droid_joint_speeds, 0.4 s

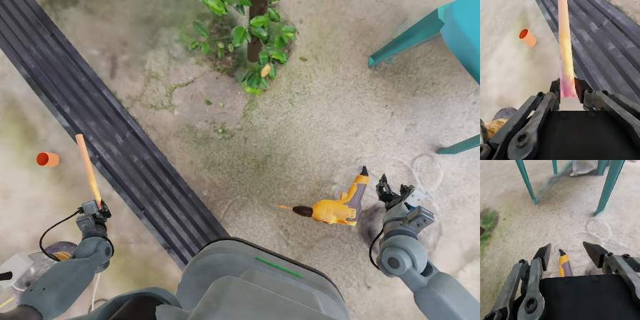R joints -44 28 -37 117 89 4 53, 419 -247 235, 65 -2 -76, -19 -97 -14, 66. L joints 140 -39 -41 -87 -78 -14 -23, -12 714 144, 28 59 -76, 62 -71 -32, 25. Camera 281 95 1189, 4 14 -99, 34 -93 -12

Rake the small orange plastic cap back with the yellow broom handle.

[0.00, 0.00, 0.00, 0.00, 0.00, 0.00, 0.00, 0.35, -0.13, -0.02, -0.03, 0.25, -0.13, 0.05, 0.04, 1.00]
